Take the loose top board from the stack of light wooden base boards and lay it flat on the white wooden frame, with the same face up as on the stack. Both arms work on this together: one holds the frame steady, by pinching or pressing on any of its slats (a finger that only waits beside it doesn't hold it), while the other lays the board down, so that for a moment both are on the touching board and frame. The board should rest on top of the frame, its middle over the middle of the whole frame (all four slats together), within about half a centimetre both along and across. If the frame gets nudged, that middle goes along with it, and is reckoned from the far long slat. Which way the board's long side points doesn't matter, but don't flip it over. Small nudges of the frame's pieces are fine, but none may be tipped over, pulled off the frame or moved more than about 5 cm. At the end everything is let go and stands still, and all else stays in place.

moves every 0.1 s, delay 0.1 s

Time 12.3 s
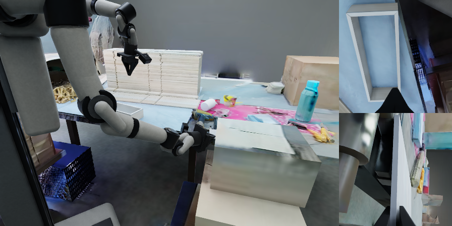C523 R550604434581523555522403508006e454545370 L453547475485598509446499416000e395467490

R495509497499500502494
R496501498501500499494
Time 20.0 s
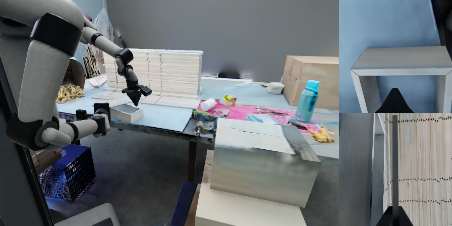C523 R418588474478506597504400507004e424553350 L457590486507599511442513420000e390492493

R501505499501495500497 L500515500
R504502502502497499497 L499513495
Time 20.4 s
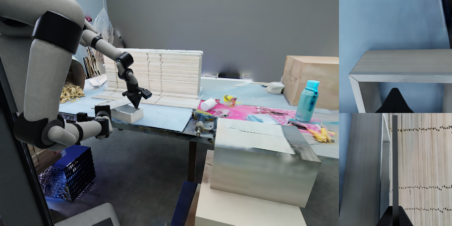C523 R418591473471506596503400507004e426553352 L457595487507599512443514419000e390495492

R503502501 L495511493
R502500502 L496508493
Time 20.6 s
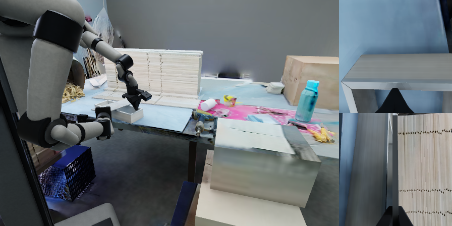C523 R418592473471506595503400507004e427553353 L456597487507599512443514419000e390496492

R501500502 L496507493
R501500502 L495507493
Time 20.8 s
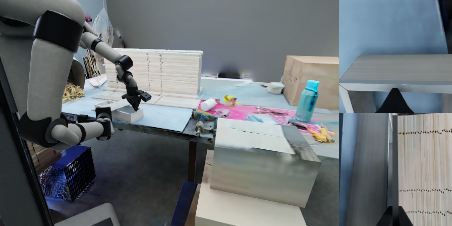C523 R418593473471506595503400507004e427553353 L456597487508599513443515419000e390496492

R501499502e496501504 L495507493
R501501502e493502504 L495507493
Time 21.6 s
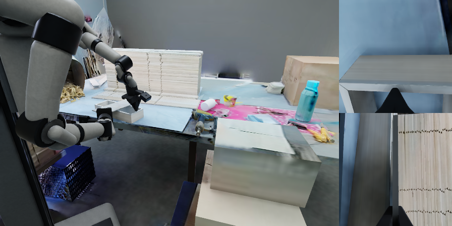C523 R419593474471506595502400507004e424554354 L456597487509599513443516419000e390497492

R498502500 L496506493
R498502500 L496506493
R499502500 L496506493
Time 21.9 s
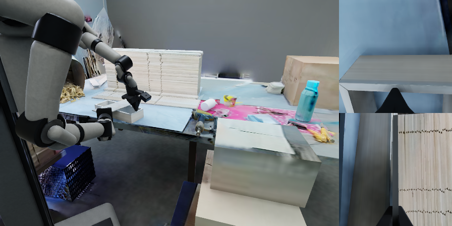C523 R419593474471506596502400507004e424554354 L456597487509599513443516419000e390497492

R499502499 L496506493
R499502499 L496506493
R499502499 L496506493
L495506494
L495506493
R500501500500500500537 L496506493
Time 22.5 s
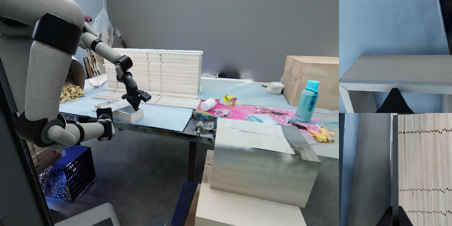C523 R419594474471505595503400506004e424554355 L456597487509599513443516419000e390497492

R500501500500500500537 L496506493
R500499500500500500527 L496506494
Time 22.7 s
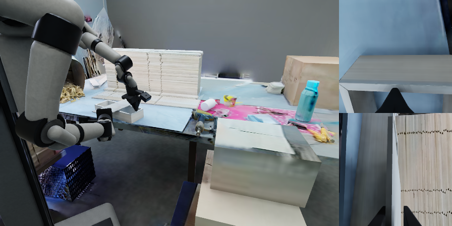C523 R419594473470506595503400507033e424554355 L456597487509599513443516419000e390497492

R501497501501500500507 L496506494
R501497501 L496506493
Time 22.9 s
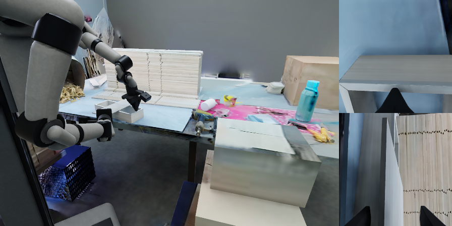C523 R419594473470506595503400507039e424554355 L456597487509599513443516419000e390497492

R501498501 L496506493
R501498501 L496506493
R502498498 L500498495
R502499495 L503489498
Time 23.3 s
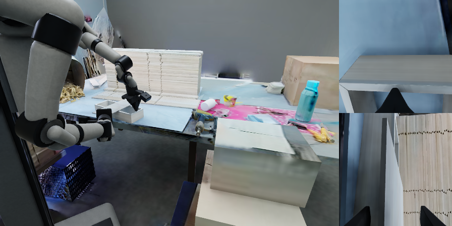C523 R419594474470506595503400507039e424554354 L456597487508599513443515419000e390496492

R503501491 L502476498
R503502489 L499466499
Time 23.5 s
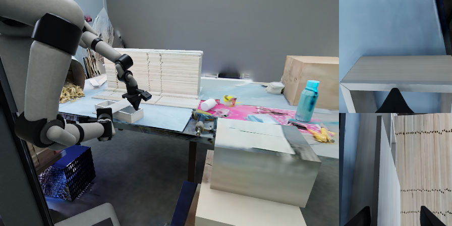C523 R420594472470506595502400507039e424554353 L457593486509599512442514420000e390494493

R502502490 L496467500499499502500
R502501490 L494468498498499505500
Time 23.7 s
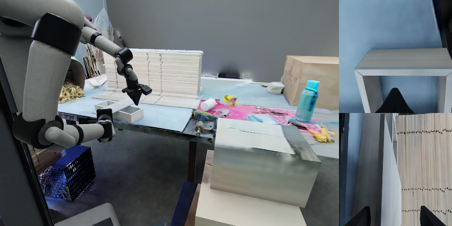C523 R420594470470506595502400507039e424554352 L457585486508599511443514419000e389489493

R502501488 L492467495497500506500
R502502487 L493464493497500506500
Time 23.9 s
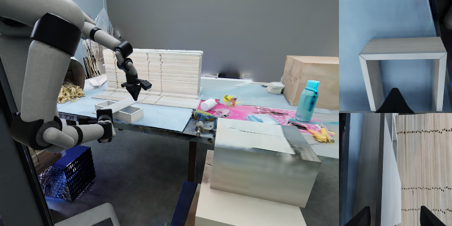C523 R421593469470506595502400507039e424554350 L456580485505599510442511419000e389486494

R501502491 L493480496498500504500
R501502494 L494484496498500504500
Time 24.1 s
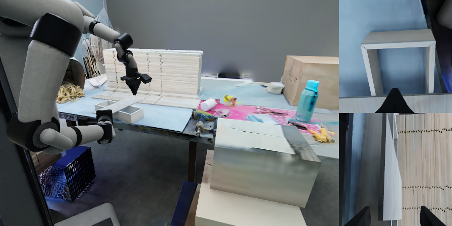C523 R421594467470507595502400508039e424553349 L456572484503600509442509419000e388480494

R501500494 L491483494497499505500
R501501494 L493479494497500504500
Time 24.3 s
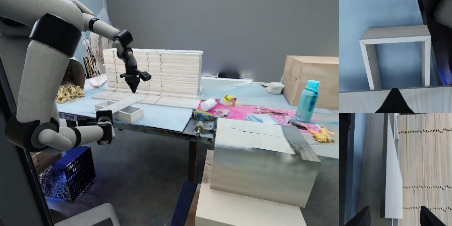C523 R422594466470506595502400507039e423553348 L454569483499600506442505419000e388478493

R501502494 L495483496498500504500
R500501495 L494488498499499504500
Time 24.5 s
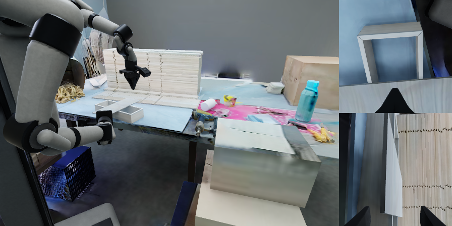C523 R422594465470507595502400508039e423553347 L455565483498600506442503419000e388475493

R501501496 L494494496499500503500
R500501497 L495496495498500503500e502489497
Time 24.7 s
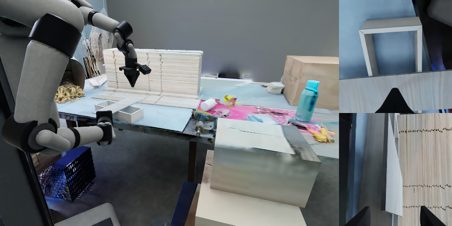C523 R422594465470507595502400508039e423553347 L454563483497600505442503419000e388473493

R500501497 L494496496498500503500e502488497
R501501497 L499494498
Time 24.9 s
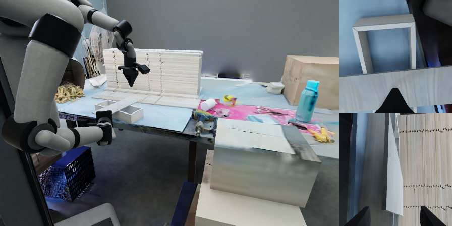C523 R422594464470507595502400508039e423553346 L452562483495600505443501418000e388471492

R501501496 L500494495
R500501497 L497497494498500502500
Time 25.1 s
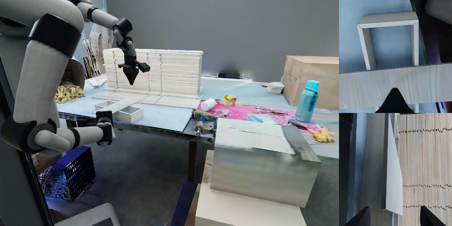C523 R422594464470507595502400508039e423553346 L453560483495600505442501418000e388469492

R500501497 L497496495498500502500
R500501497 L496496496498500503500
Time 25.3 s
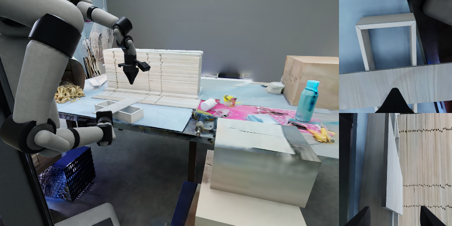C523 R422594464470507595502400508039e423553346 L453559482495600504442500418000e388469492

R500501497 L496498496
R500501498 L497501497
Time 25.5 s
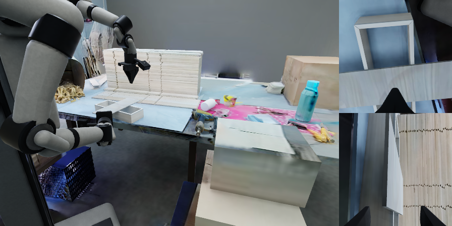C523 R422594463470507595502400508039e423553346 L453558482494600503442499418000e388468492

R500501498 L497503498e503496498
L497503497e502496498
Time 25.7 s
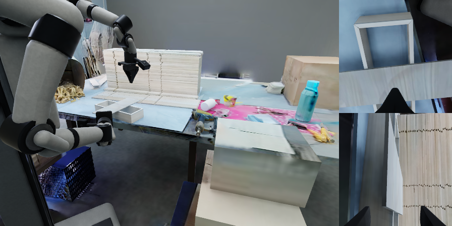C523 R422594463470507595502400508039e423553345 L453558482494600503442499418000e388467492

L499501497
L500501497
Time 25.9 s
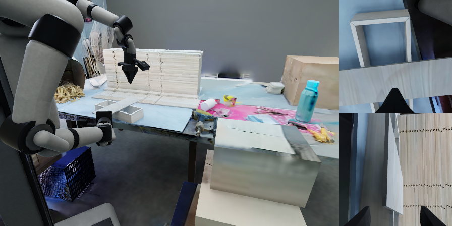C523 R422594463471507595503400508039e423553345 L452559482493600503443498418000e388467491

L500501498
L500501498
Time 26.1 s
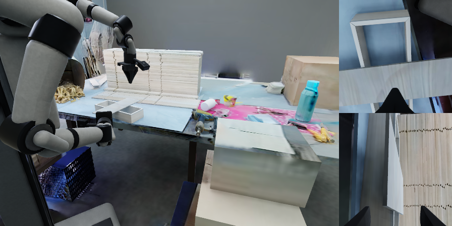C523 R422594463471507595503400508039e423553345 L452559481493600503442498418000e388467491

hold
hold
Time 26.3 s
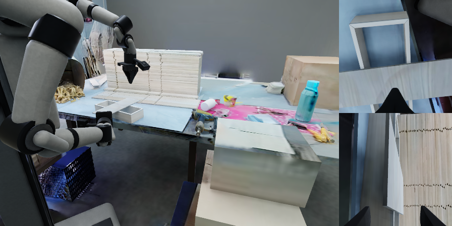C523 R422594463471507595503400508039e423553345 L452559481493600502442498419000e389467491

hold
hold
